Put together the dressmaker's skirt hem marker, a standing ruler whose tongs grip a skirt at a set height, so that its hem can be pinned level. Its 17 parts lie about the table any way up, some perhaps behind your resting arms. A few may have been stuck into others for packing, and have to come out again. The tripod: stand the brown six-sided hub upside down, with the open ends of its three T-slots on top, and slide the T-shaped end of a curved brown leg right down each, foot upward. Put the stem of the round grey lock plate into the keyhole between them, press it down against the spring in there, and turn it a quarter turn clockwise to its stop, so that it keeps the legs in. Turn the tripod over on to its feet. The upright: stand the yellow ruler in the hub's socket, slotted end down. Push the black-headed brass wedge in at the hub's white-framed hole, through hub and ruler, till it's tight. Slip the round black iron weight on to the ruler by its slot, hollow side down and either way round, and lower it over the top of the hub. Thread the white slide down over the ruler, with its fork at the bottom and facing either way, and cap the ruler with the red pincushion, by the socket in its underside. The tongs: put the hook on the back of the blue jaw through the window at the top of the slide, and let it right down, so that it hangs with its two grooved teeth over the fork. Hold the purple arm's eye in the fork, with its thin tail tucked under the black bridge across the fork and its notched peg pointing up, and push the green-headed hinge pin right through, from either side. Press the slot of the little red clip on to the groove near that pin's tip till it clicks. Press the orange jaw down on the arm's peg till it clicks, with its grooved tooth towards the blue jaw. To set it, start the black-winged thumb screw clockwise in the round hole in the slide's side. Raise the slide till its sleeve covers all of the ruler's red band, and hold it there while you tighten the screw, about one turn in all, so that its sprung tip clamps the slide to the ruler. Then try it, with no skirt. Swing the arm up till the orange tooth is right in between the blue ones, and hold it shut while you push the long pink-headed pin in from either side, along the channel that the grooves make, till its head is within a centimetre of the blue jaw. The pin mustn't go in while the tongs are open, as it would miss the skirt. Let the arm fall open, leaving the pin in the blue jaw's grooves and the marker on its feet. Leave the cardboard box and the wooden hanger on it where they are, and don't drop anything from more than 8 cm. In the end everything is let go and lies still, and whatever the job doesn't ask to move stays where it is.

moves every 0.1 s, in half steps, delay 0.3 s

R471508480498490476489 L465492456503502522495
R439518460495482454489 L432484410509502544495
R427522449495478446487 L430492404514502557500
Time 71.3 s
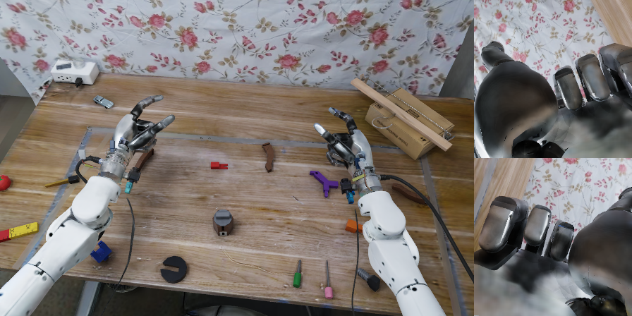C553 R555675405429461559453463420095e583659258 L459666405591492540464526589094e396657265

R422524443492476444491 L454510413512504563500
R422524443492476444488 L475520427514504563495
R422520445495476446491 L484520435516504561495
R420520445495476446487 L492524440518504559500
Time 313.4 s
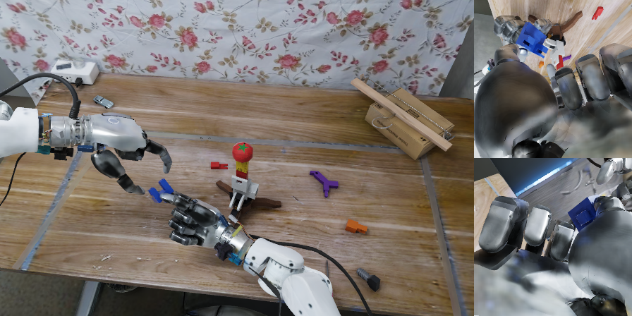C553 R463670349428437528546426451035e560670238 L458658352530593479568494573055e373626272

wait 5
R519482489506496494490 L508500499477492491500
R541462477509494487490 L514498497455482485500
R552454475511494483490 L518504497447480483500
R552456471511494483490 L522502495447480481500
R552458471513494483490 L524504496449480481500
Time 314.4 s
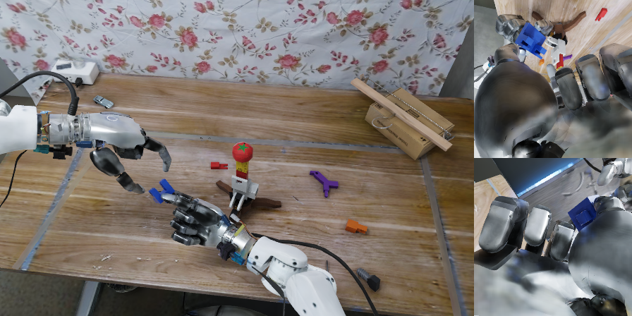C553 R465667347426438526544426450035e563670238 L458657352535589471565500576055e373626272

R552458473513494483490 L526506494449480481500
R552458473511492483490 L530506494447480481500
R552458473511492483490 L532510492447480481500
R554458474513492483490 L537512490447480481500
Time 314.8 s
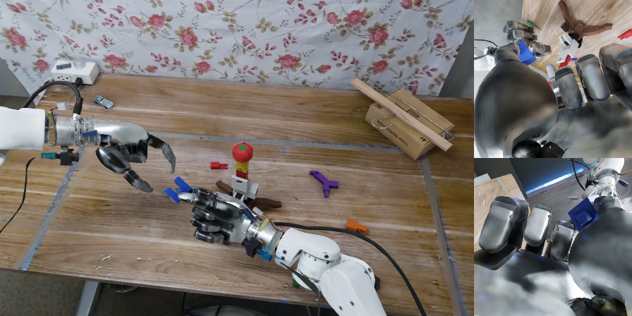C553 R475658342418445517538425446035e575666236 L462656351552567447554523581055e375629274

R554458474513492483490 L543514489447480481500
R558458474515492481490 L549516487447480481500
R560458472515492479490 L553518487447480481500
R572452469518490473490 L559522484447480481505
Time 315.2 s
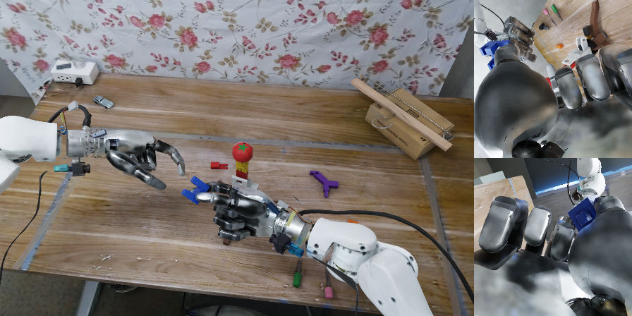C553 R487648336411455507532426441035e588660236 L470657351570531436545549574055e377633273

R584448467522488469490 L565522486447480481505
R602448467530486460490 L571524483447482479500
R612452469533482454490 L575524483447482479500
R607470481535482452490 L583526481447480479500e533546484
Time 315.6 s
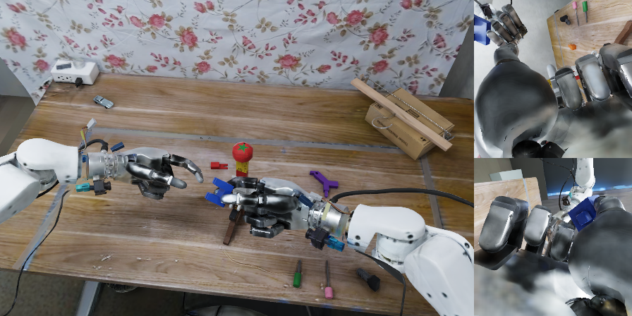C553 R498639330405468497526429435035e599651236 L479660350581501442542567560058e379637271

R598488492535482452490 L587526480449480479500e539550480
R584520505531480452490 L591532478447482481500
R575538515531480452490 L595532480447482479500
R564564528531480454490 L597528480449482479500
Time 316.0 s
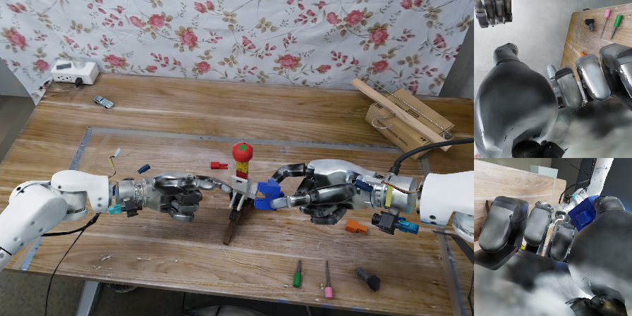C553 R519631325402503480515440422035e613632236 L493664348587470461546580539059e386646268

R554582537531480454490 L595528480449480479500
R543598539527482458490 L591528482453482481500
R535604542526482460490e500500524 L587526482457484483500
R524598537520484467490e496516528 L585526483459484483500
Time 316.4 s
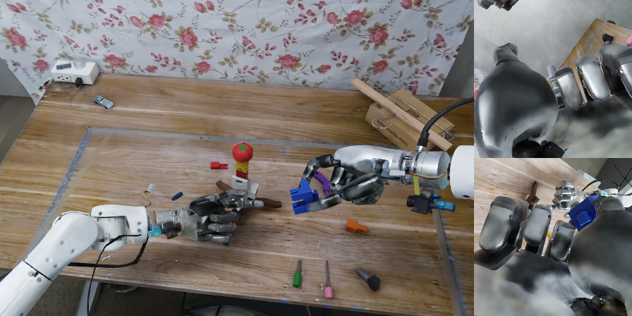C553 R533640329414542472508458410035e617621237 L511671345585449489552584515059e397658262

R512580535516486475490 L583524483459484483500
R510570535517488477490 L553514487475492490500
R514572533514490475490e491526523 L524502492492498497500
R507544518507494486490e489534513 L502500502
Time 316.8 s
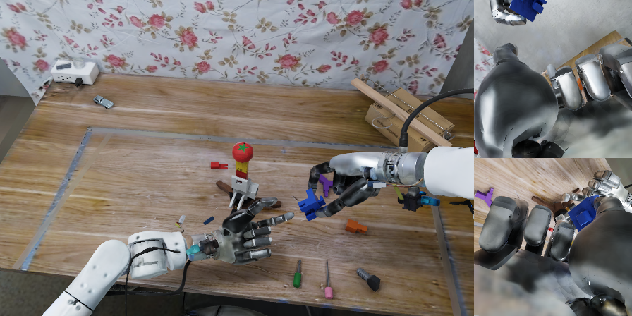C553 R540659338432569473510473404035e618619241 L527676343579440516561579497059e411666254

R492510504
hold
hold
R500504498
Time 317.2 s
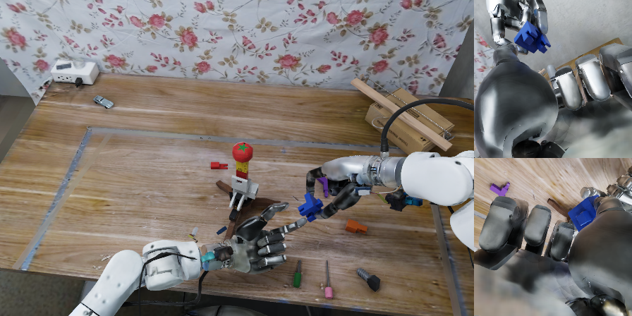C553 R542670343443579476512479403035e617622245 L531678341577440522563577492059e416669251

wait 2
L513486491
L527470482
L531464482502500498500
L529472488
L526480496502500498493
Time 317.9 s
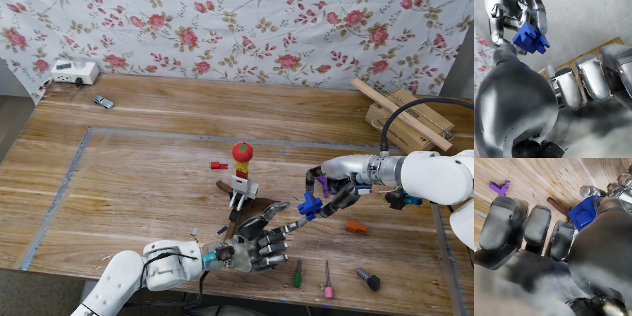C553 R542670343443579476512479403035e617622245 L533676341577440523563578493059e417669251

L524482500500502498493
L516490505500502500492
L508496507502502500494
L504502504500500500460
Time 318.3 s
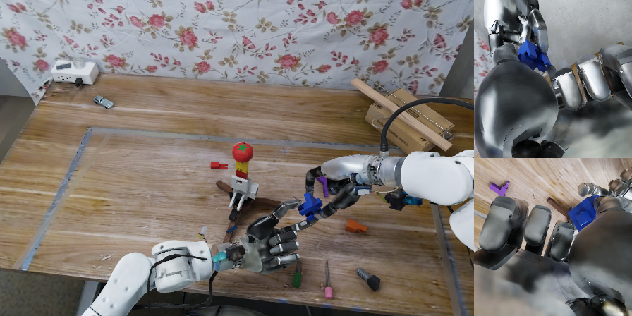C553 R542670343443579476512479403035e617622245 L537671340576439523564577493057e420670250

L504500498500500500460
L504498496500502500466
L504498496500502500467
L504498496500502500467
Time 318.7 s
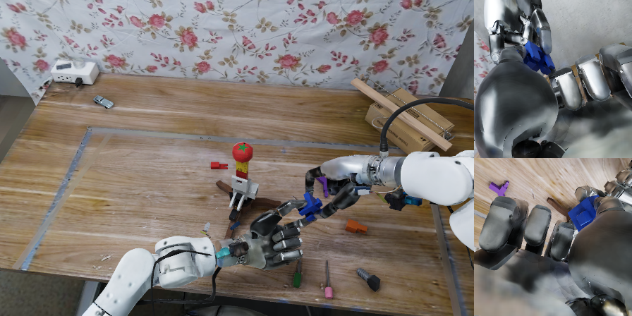C553 R542670343443579476513479403035e617622245 L539671341576439523564577494038e421670251

L504498496
L502498498
L502500498
L502498498
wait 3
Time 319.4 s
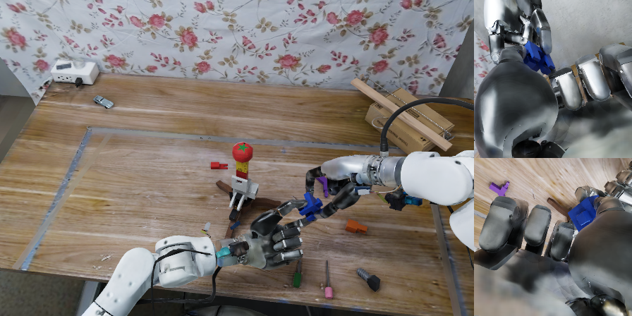C553 R542670343443579476512479403035e617622245 L539671341576439523563577493038e421670252

hold
R500500500500500500525
R500500500500500500525
R500500500500500500519e494520498
Re494520498 L496504506
R510478505 L496504506
R529460512 L496504506
R539450520 L496504504
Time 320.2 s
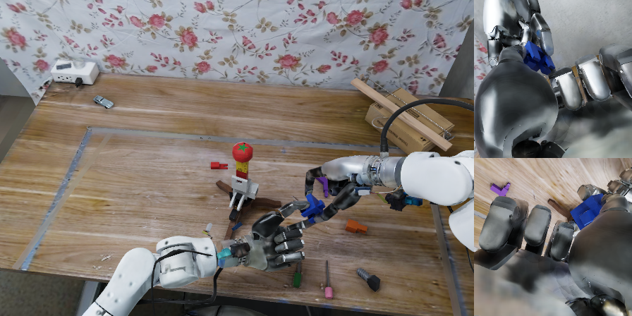C553 R542671343444579476512479403053e616623245 L540670340576439521564577492038e421670252

R539446520e497510512 L498502504
R527466512e495516508 L498502502
R509484509
hold
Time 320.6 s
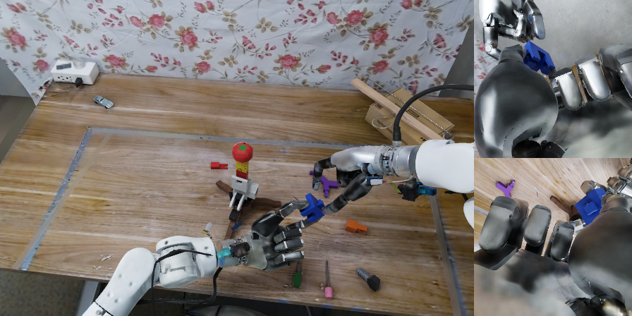C553 R547664344443578475513478403053e617622246 L539670341576439522564577493038e421670252

hold
hold
hold
hold
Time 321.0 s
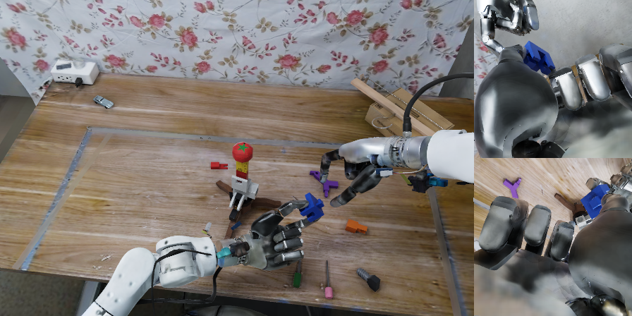C553 R549660346443579476512479403053e616623246 L539670341576439522564577493038e421670252

hold
hold
hold
R470506538508496496500 L485474449492498497490
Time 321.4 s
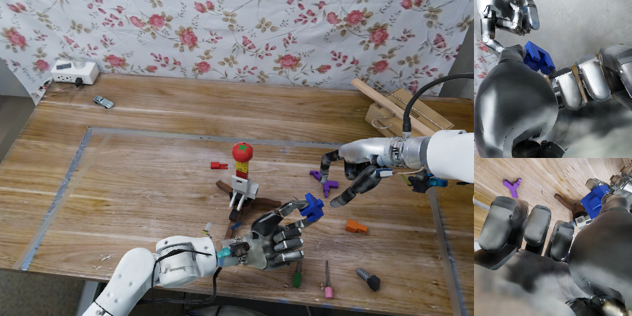C553 R549660345443579476512479403053e616624248 L539670341576439522564577493038e421670250

R441512574513494489500 L471448398484496495490
R422510591517490487500 L452450383465492488490
R416502596519488489500 L436466402451488483490
R416502594517488491500 L430486438445486483490
R419502589515488489500 L432500466443486484490
R427502577513490489500 L431510492443484484490
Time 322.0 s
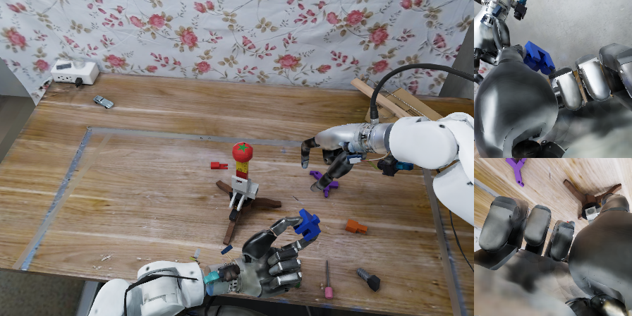C553 R539664359451585481515487402053e612627261 L532661325571439536569570483038e418668233

R434502568513492491500 L434514504445486483490
R444506560512492493500 L435520522445486481490
R449508553510492493500 L438522534445484481490e470488494
R470504530506496496500 L439530554445484483490e465496520
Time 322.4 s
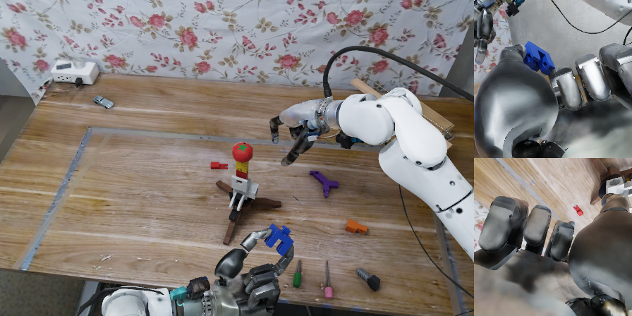C553 R525666377459591488520496402053e602631278 L518661320558452566580549465038e414663215

R487498509 L444536562447488485490
L451542587455488487490
L461544605463488486490e501526584
L476538602477492489490e498524590
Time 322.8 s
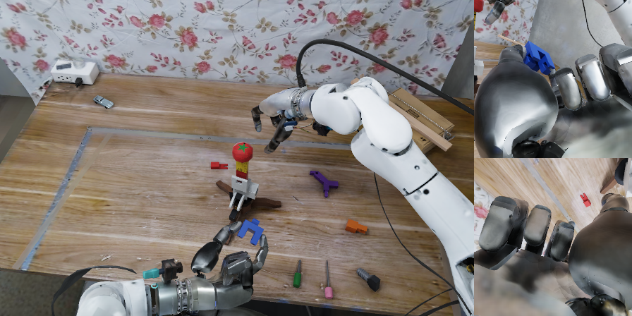C553 R518667385463593492524501403053e595632286 L505668329544483588590518459038e411662216

L488532591488496497490
L495530580492498499490
L501524574494500496490
L505510544
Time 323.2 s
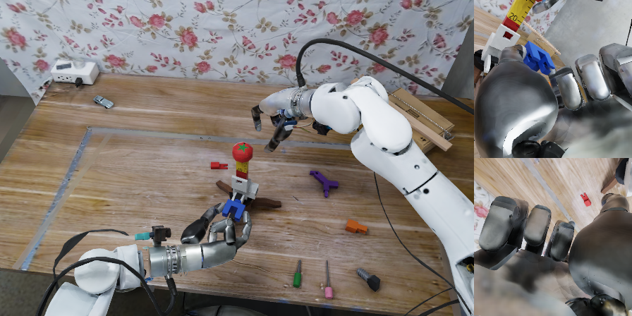C553 R518667385463593492524501403053e595632286 L498678348537499593593503463038e412666229

L507496518
L508492499
L506496498
L506496498
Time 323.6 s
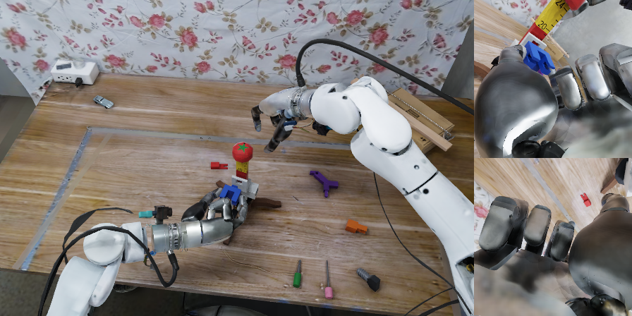C553 R518667385463593492524501403053e595632286 L497682357536501593593501464038e413668238

L506496498
L506496500
L504496500
hold
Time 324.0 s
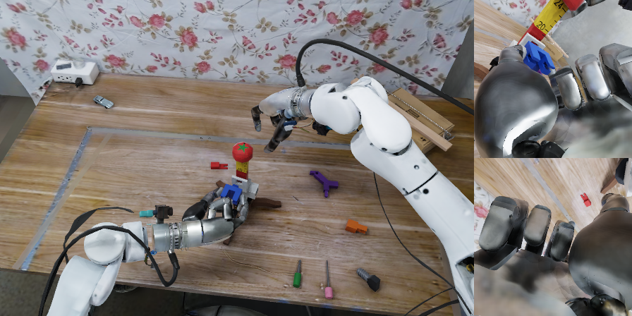C553 R518667385463593492524501403053e595632286 L498682357536501593593501464038e413668238

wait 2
L502500506
L505500510
L507500514
L505500510
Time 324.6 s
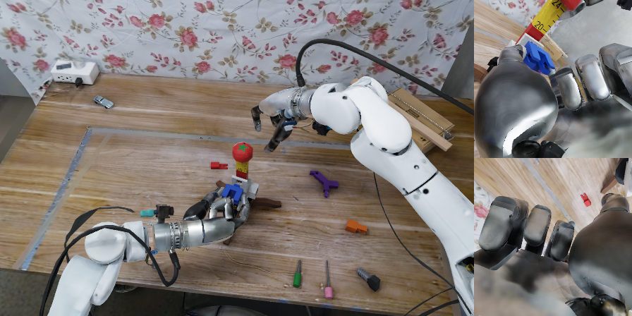C553 R518667385463593492524501403053e595632286 L499681357537501593593501463038e414668239

L500500504
hold
hold
hold
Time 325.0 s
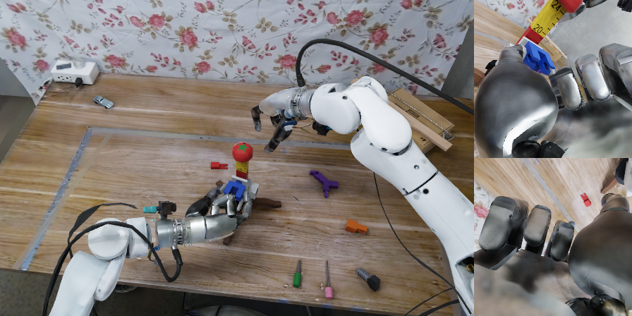C553 R518667385463593492524501403053e595632286 L500681359537500593593501463038e414668240

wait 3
L500502504
L503502508
L503502510
L505500510
L502500506
hold
Le510502497
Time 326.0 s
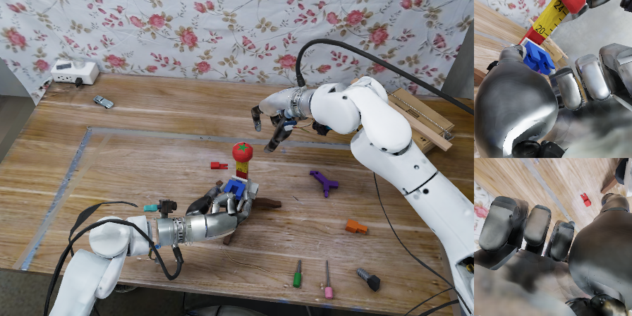C553 R518667385463593492524501403053e595632286 L500681360537501593593501463038e415669241

Le510502497
hold
hold
hold
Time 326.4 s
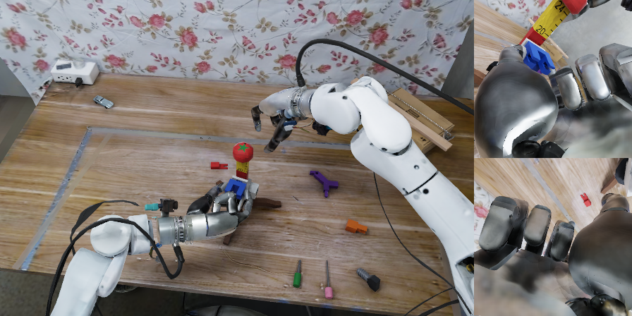C553 R518667385463593492524501403053e595632286 L500681360537501593593501463038e416669242

L502500506500498502490
L505500510
L506502508
L504508506
L502514502
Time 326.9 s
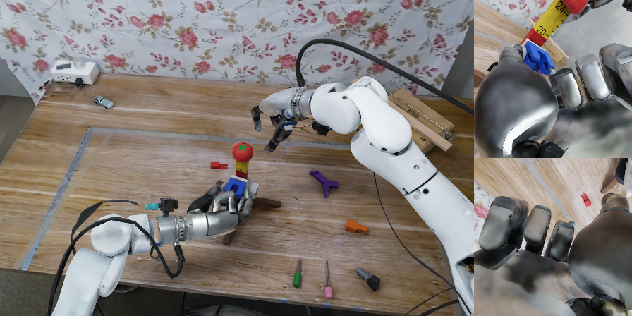C553 R518667385463593492524501403054e595632286 L500682361536501593593501464038e416669242

L502514502
L502510500
L502504500
hold
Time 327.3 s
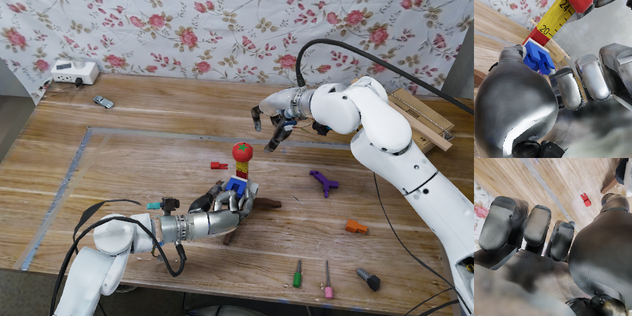C553 R518667385463593492524501403054e595632286 L500683362536501593593501464038e417669243

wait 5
L500502500500500500525
L500500500500500500525
L500500500500500500520
L500496500
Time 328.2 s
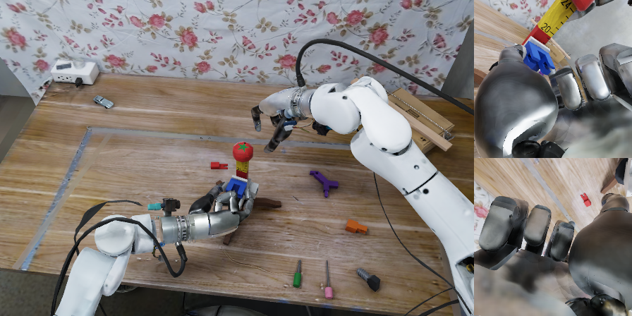C553 R518667385463593492524501403054e595632286 L501684362536501593593501464038e417669243

L493496482
L488496471
L484500467
L489502481
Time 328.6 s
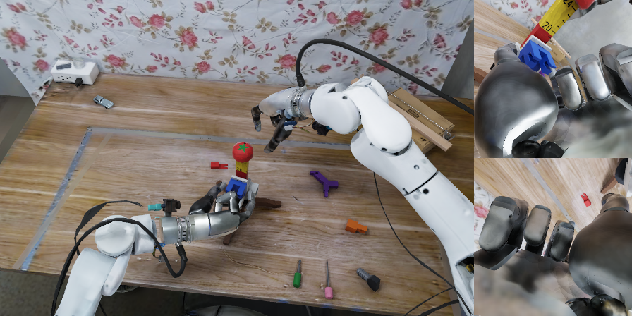C553 R518667385463593492524501403054e595632286 L501684361536501593593501464055e416669241

L489502485
L489498485
L489500483
L491500485
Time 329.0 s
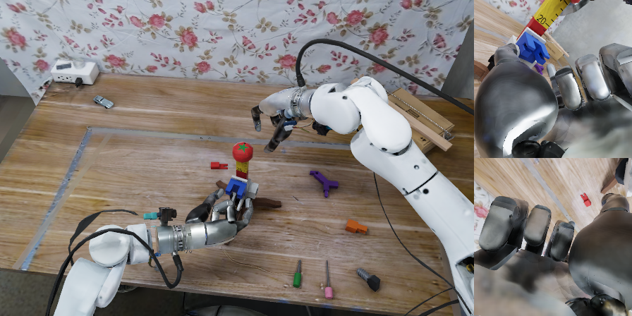C553 R518667385463593492524501403054e595632286 L499684357536501593593501464055e415668237

L491500485
L489498487
L489498487
L492500493
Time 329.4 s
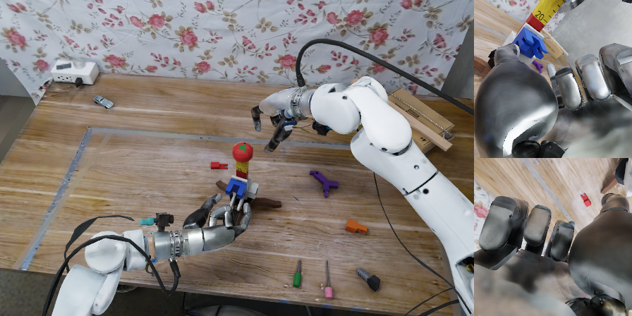C553 R518667385463593492524501403054e595632286 L498684354536501593593501464055e414668234

L496500498
hold
hold
hold
